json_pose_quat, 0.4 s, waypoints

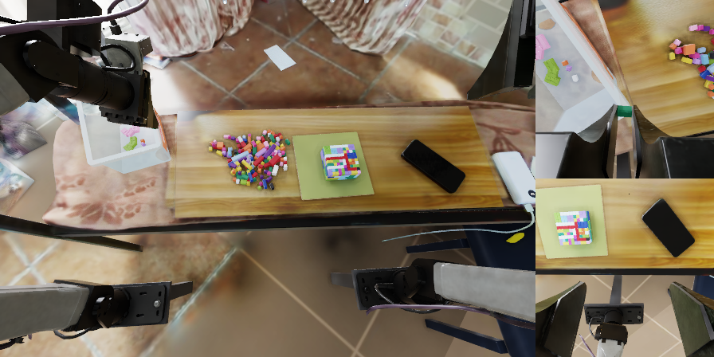R 273 -359 317, 49 -1 -87, -2 -100 0, 87. L 360 227 150, 46 -17 -87, -25 -97 5, 14. Camera 55 2 557, 37 -4 -93, -6 -100 3
{"right": {"position": [0.273, -0.359, 0.317], "rotation": [0.001, 0.968, -0.008, 0.252], "gripper": 0.087}, "left": {"position": [0.360, 0.227, 0.150], "rotation": [0.056, 0.960, -0.117, 0.249], "gripper": 0.014}}

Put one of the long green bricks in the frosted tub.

{"left": {"position": [0.365, 0.308, 0.159], "rotation": [0.016, 0.959, 0.009, 0.283], "gripper": 0.000}}
